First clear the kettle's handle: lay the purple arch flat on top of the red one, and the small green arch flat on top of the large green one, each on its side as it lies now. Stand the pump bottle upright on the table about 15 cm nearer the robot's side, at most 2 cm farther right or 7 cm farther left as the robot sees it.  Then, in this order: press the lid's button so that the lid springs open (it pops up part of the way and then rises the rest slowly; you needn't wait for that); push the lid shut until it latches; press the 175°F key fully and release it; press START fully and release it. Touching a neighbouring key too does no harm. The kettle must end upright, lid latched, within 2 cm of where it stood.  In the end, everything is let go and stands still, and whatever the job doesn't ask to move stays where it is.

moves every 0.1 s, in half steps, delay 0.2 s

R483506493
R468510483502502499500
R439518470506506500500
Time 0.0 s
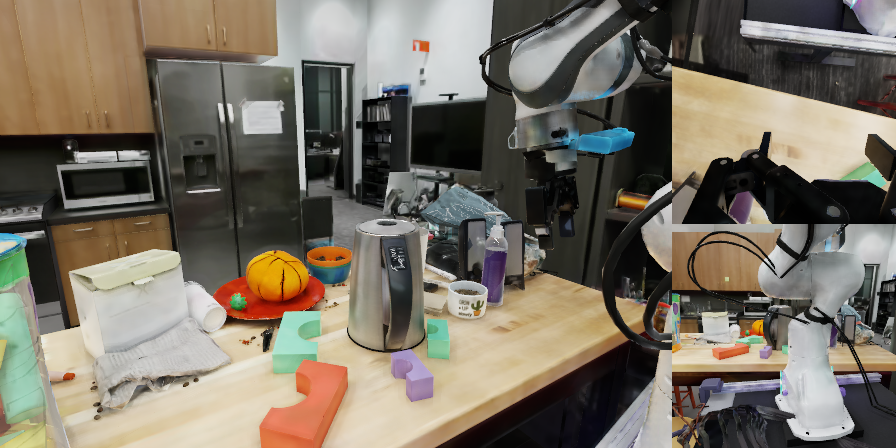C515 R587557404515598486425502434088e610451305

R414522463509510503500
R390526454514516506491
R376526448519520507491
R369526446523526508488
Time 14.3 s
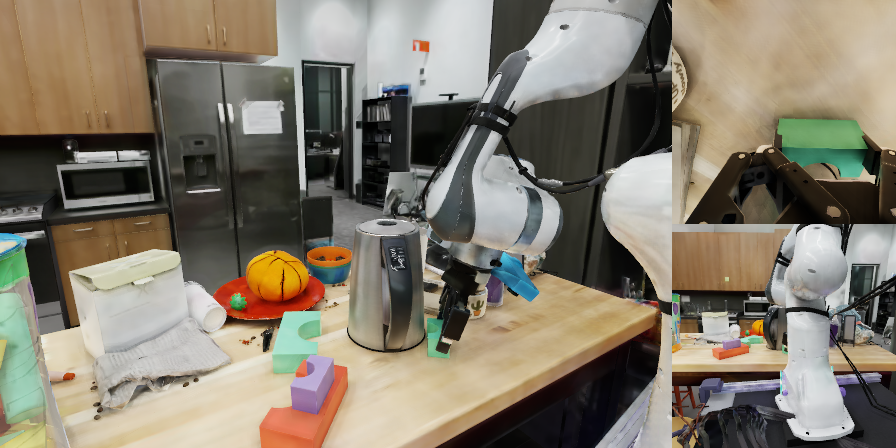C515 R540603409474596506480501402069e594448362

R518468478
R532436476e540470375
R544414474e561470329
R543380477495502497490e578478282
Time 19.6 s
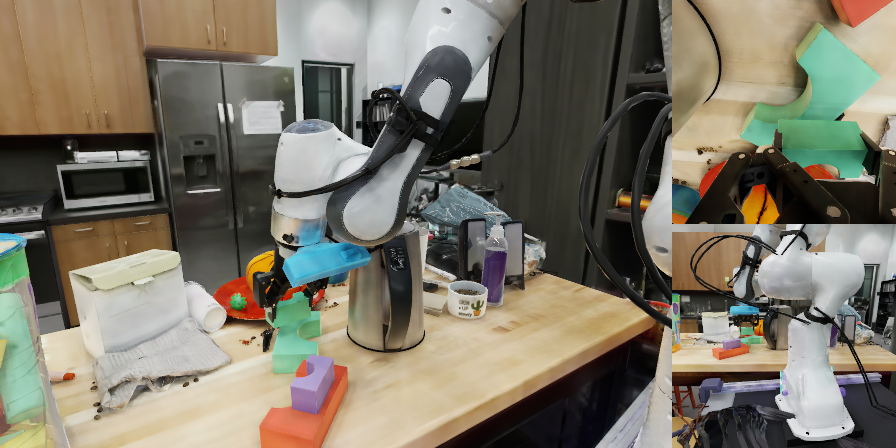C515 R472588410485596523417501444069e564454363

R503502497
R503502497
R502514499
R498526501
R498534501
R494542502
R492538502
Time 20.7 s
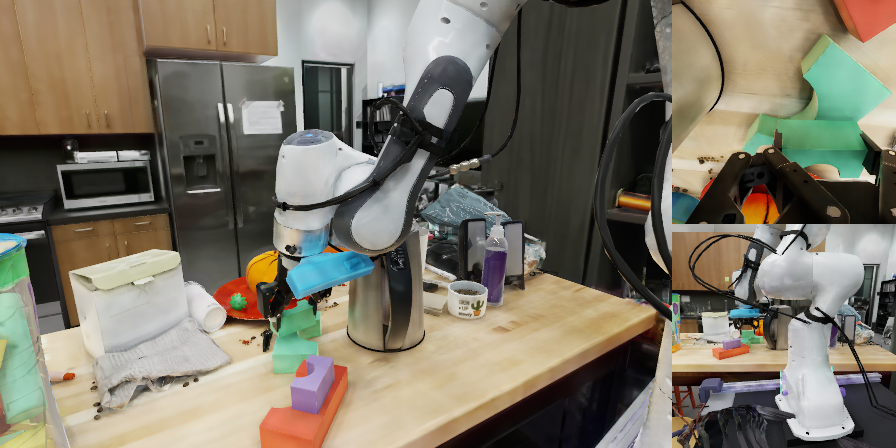C515 R474592409488596524417503444069e563455365

R481512506498500507490
R483512505
R487510504
R492506502
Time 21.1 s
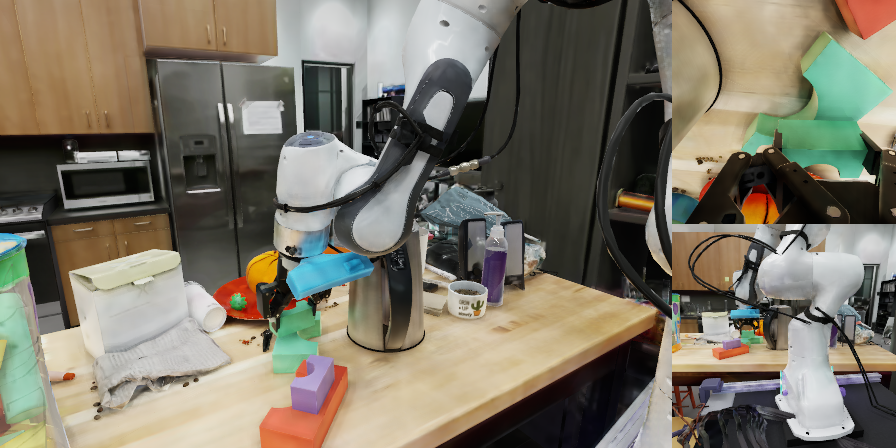C515 R473593410486596524417501444069e563455365

R496502501500500500514
R498500501500500500507
R499496498500500500519
R502496499500500500512
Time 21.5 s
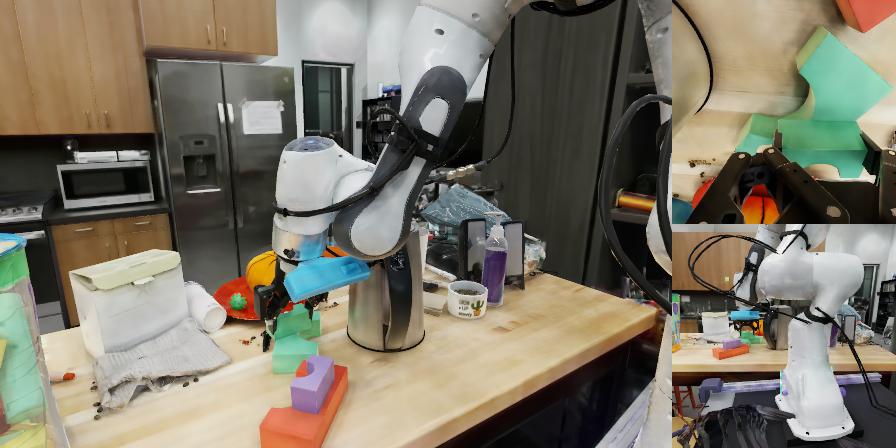C515 R471594410485596523417500444076e562457367

R504476499500500500509
R504454499
R506418506499496498500
R513388515501492496500
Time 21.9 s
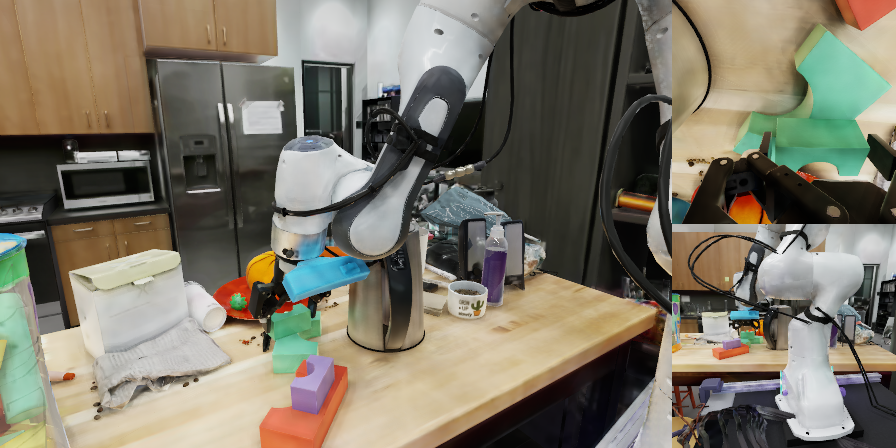C515 R471594410484596523417500444088e562456366

R533364534501486489500
R552354549502482485500
R574356557499478484494
R589364559499474484494
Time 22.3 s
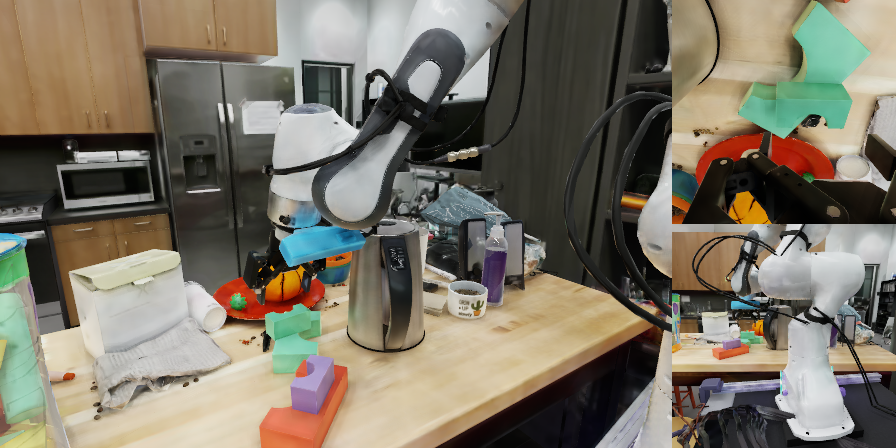C515 R470577416483596522419499441088e568451359

R607378555497470482492
R616390551495466483500
R629406547492464481494
R636416542491464484500
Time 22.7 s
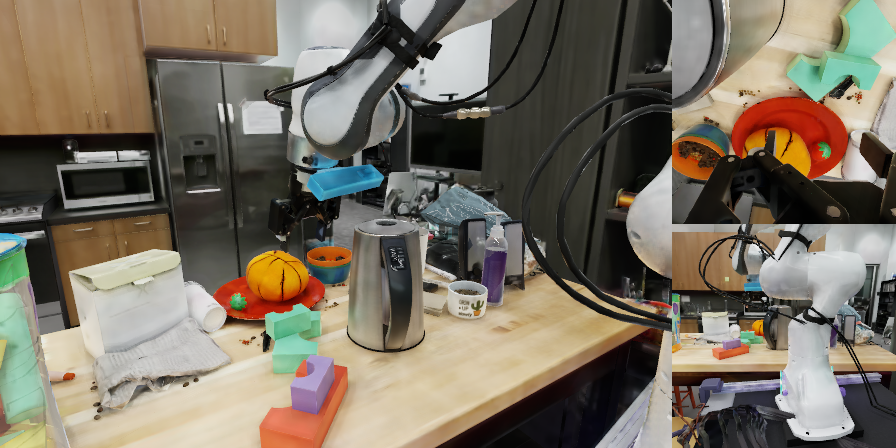C515 R481557428486597520428504431078e574446347

R645430538489462485494
R648440533488460487500
R652452525488460487492
R653460521486460489500
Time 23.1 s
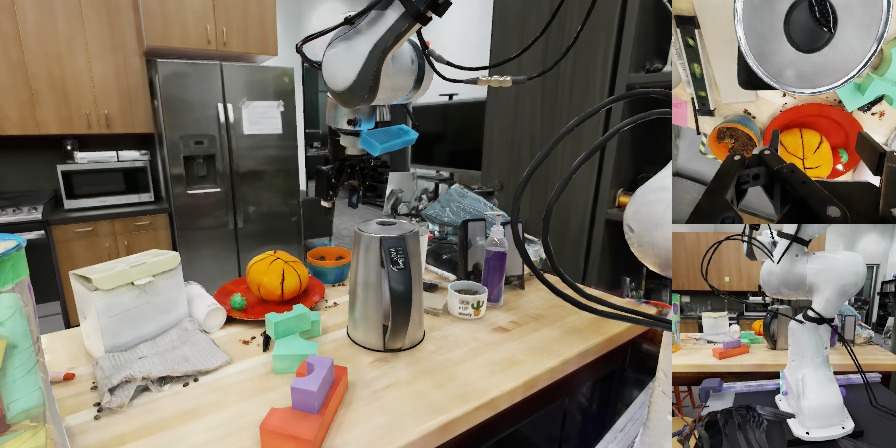C515 R499547437490598517439508421073e579445340

R653470514486460489493
R652478512487460491500
R653486508485460492500
R654492504486460494500
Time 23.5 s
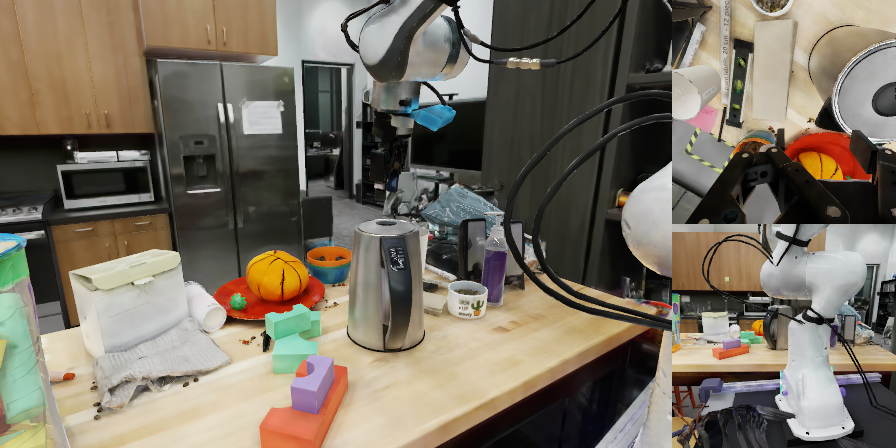C515 R525540445496599512457509410063e583444336

R655500501486462494500
R655506501488464495500
R655512501488466495500
R655516501490468495500
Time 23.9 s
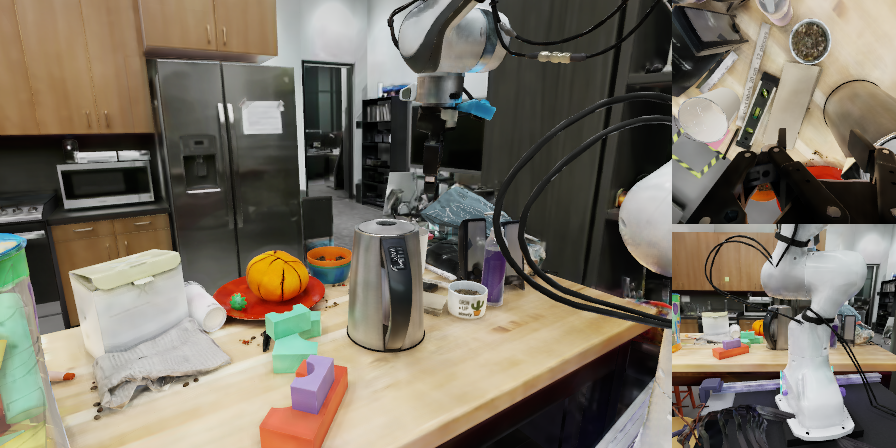C515 R546540450497600507472506404063e586443335

R642520499490472495500
R627526497490474495500
R596532494491480497500
R573536493491486498500
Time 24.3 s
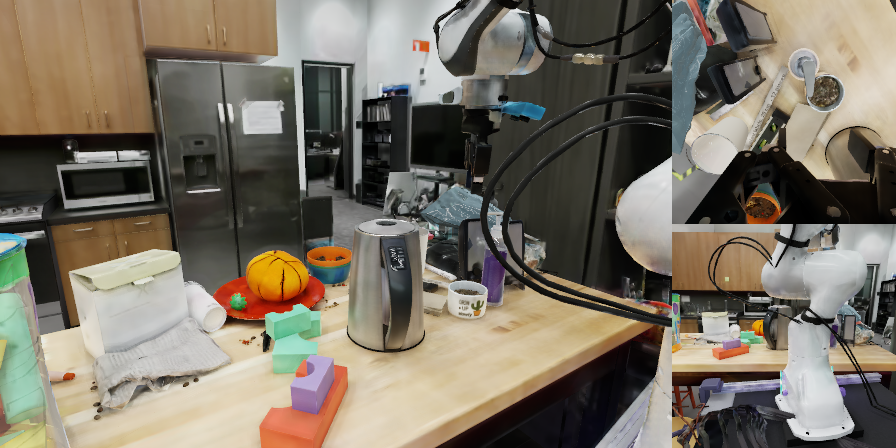C515 R572542453499600504486504401063e589443337

R541528492494490500500
R519518492496492499500
R506510492498492501500
R502506493498494501500
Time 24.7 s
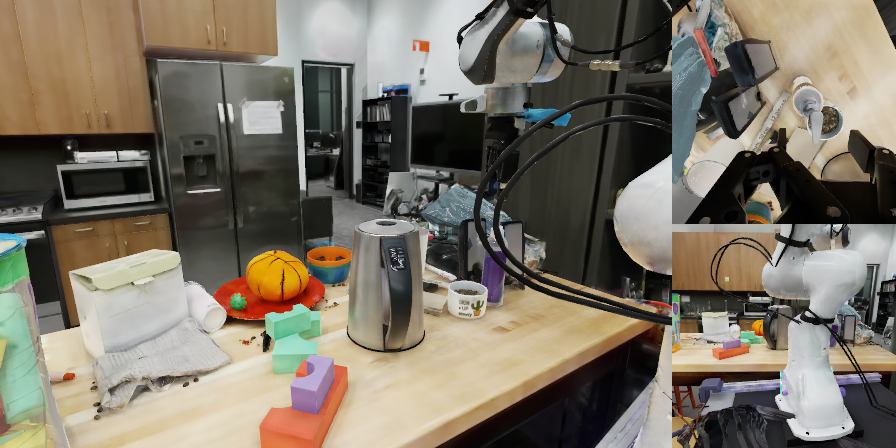C515 R581546453500600501489501401063e590443339

R500504494498494501500
R500504494498494501500
R500504494
R500504494
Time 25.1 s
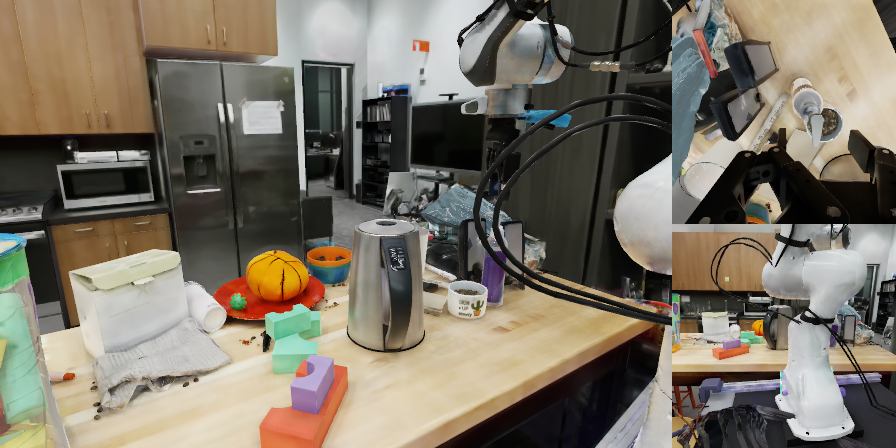C515 R581546453500600501491501400063e590443339

R500504494
R499502496
R497500497
hold
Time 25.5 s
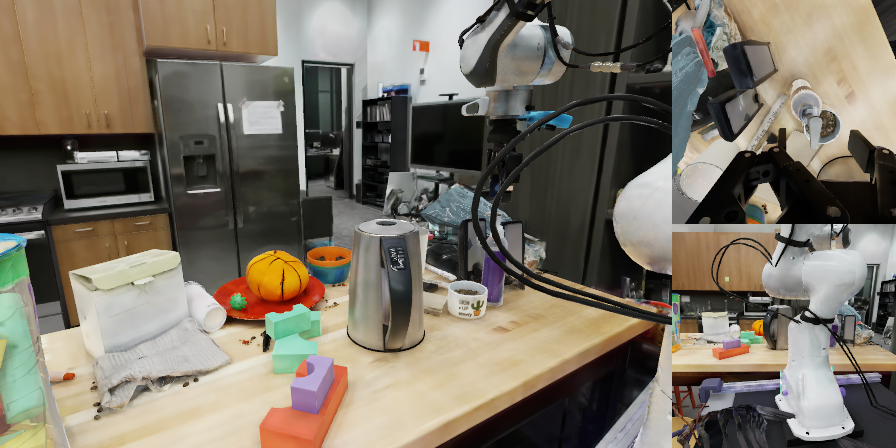C515 R581547453501600500492500400063e590443339

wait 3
R499514498
R504530499
R504550499
R504566505
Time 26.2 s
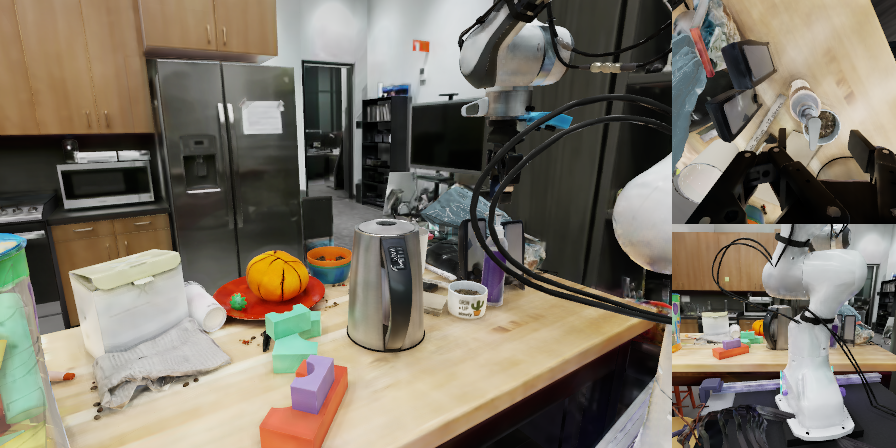C515 R581548452501600499492499400063e589443339

R500570508
R498570509
R499558511
R499548511
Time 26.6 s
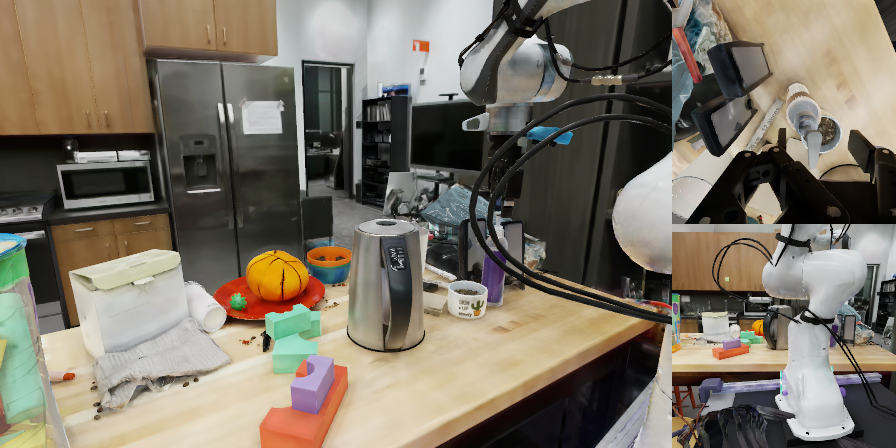C515 R582557451501600499492499400063e589444342

R497538509
R497536509
R497526509
R497516509
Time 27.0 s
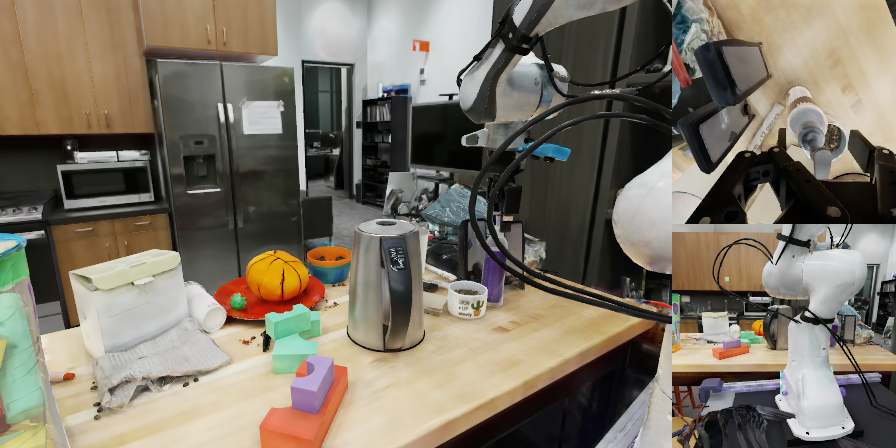C515 R582563451501600498492499400063e589444346

R497508509503500503460
R497504509505500503460
R497504509505500503460
R498504507504500501460
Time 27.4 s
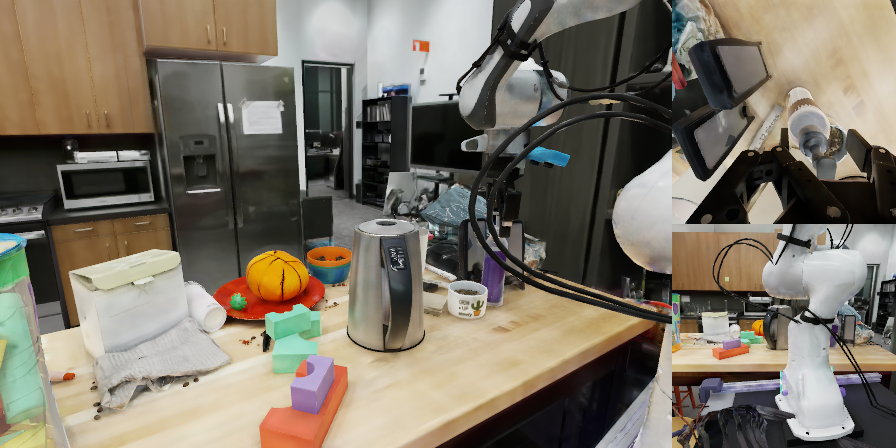C515 R582565451501600498492498400054e589444347

R497504505502500501462
R498504501501500502472
R505488494498500501473
R509470489498500501473
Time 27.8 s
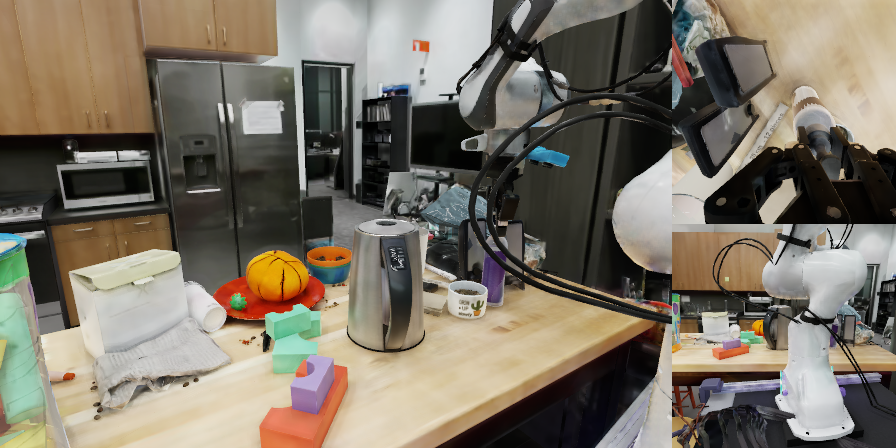C515 R582565453500600501492501400027e589444347

R522468462500500500473
R535466435
R547470406
R552474388
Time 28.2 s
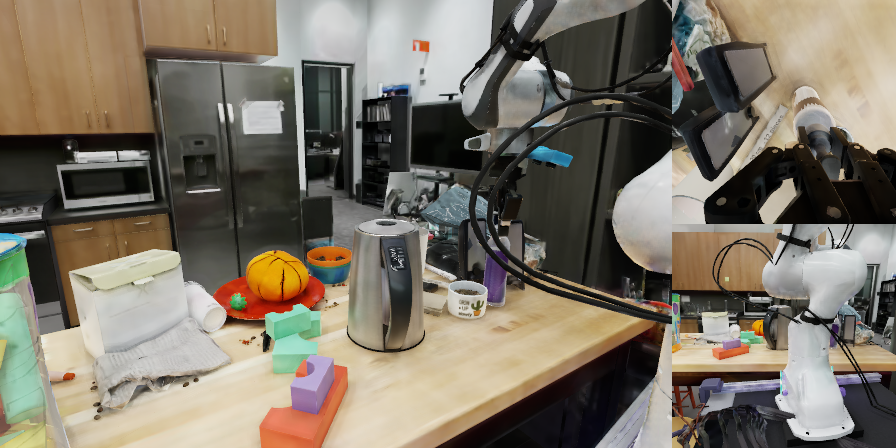C515 R585564451500600500492500400027e590444344

R555474379
R559472376
R558466382
R559462386
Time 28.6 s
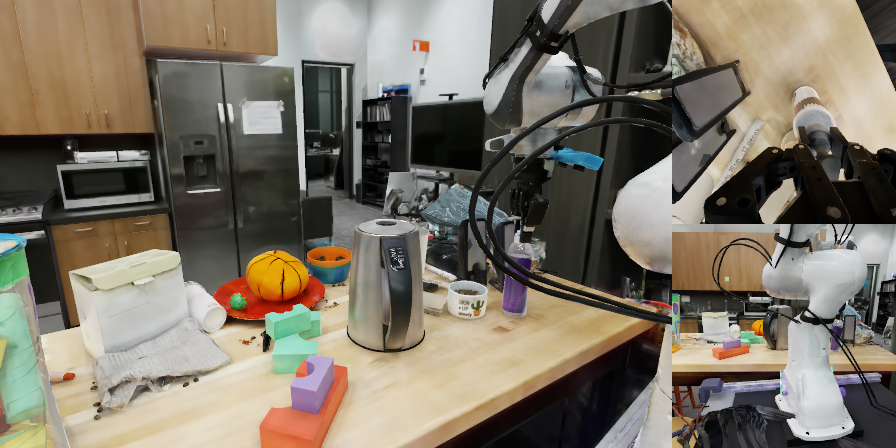C515 R591564437498600500491500400027e591444331

R549472406500498494490
R542482425500498494490
R529486451500498494490
R522486470500498494490
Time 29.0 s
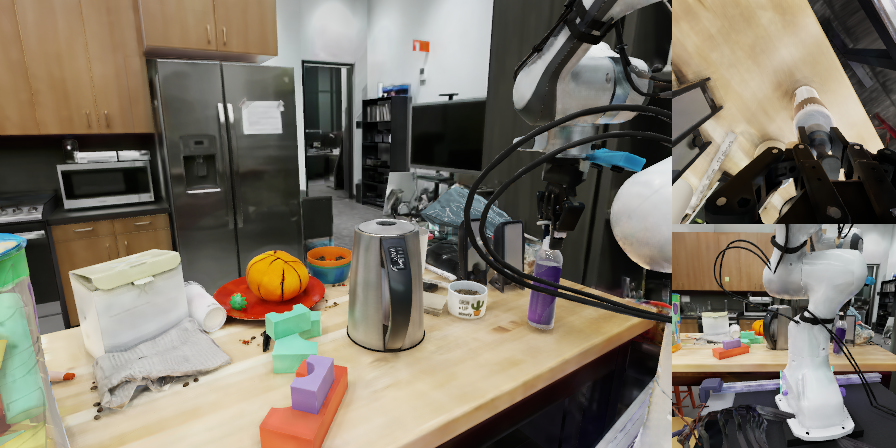C515 R598563424497600500491500400027e593445318

R518482484500498494490
R518480490500498494490
R517478495500498494490
R517478495500498494490
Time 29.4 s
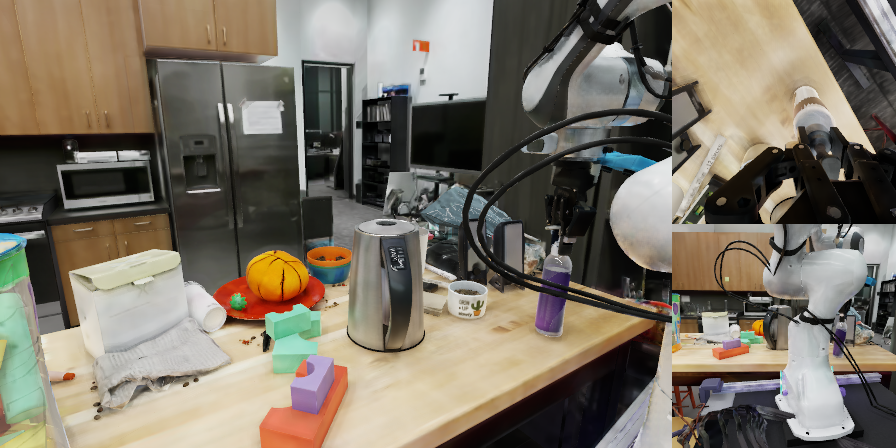C515 R598564421497600500491499400027e593446314

R515480493
R511482495
R506488498
R502494499
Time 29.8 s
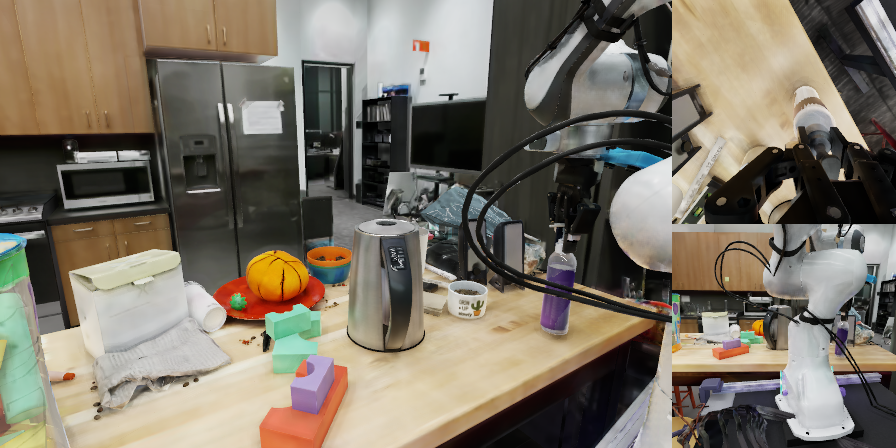C515 R600562420499600500493500400027e593446312

hold
R499502502
R499504504
R499502504
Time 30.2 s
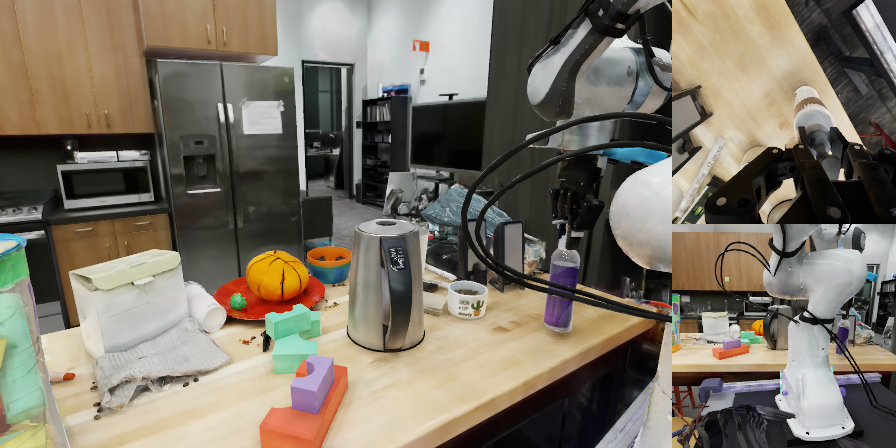C515 R600561419500600500493500400027e593447310

R499502504
R499504504
R499504502
R499504502
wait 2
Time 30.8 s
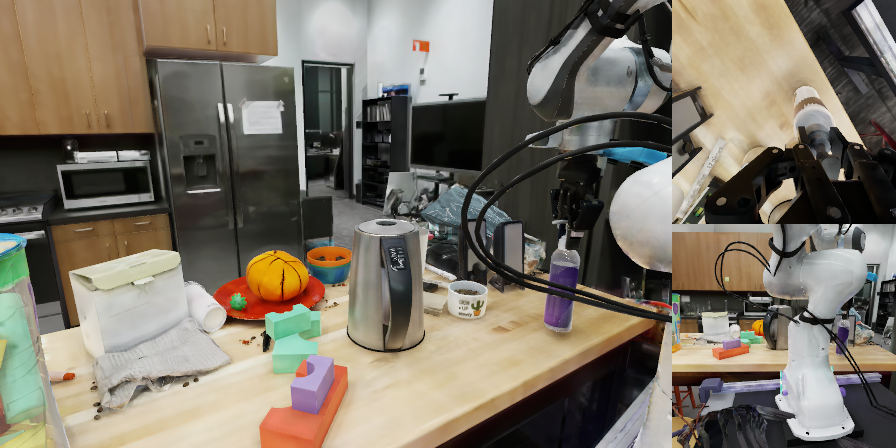C515 R600561420500600500492500400027e593447311

hold
hold
hold
hold
